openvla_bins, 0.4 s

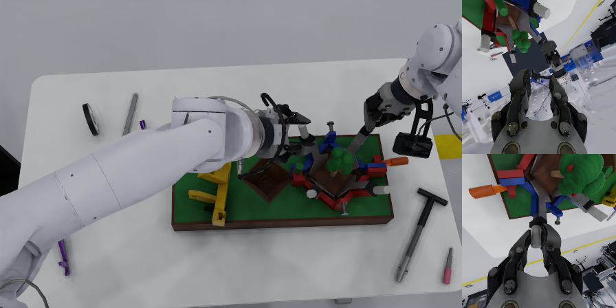R 294 -68 959, -30 43 85, -95 -11 -28, 17. L 130 -37 822, 72 -4 69, 1 -100 -6, 34. Camera 1019, 0 -39 -92

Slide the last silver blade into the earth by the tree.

126 134 134 128 128 128 0 128 128 128 128 128 128 81
